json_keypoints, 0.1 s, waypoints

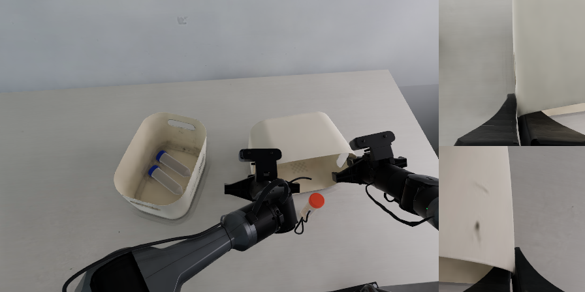R 310 -386 122, 68 -5 -73, 2 -100 8, 3. L 308 -141 107, 59 -8 -80, -16 -99 -2, 4. Camera 46 -1 733, 51 -9 -85, -18 -98 0
{"right": {"points": [228.6, -379.9, 209.6, 310.1, -373.9, 121.0, 310.6, -397.2, 122.9]}, "left": {"points": [237.4, -131.5, 203.9, 306.0, -153.0, 107.1, 309.8, -129.6, 107.5]}}

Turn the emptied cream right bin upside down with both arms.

{"right": {"points": [225.8, -376.5, 208.7, 306.6, -371.5, 119.6, 307.8, -391.4, 121.9]}, "left": {"points": [242.6, -129.3, 203.0, 311.6, -147.5, 106.0, 314.5, -127.7, 106.4]}}
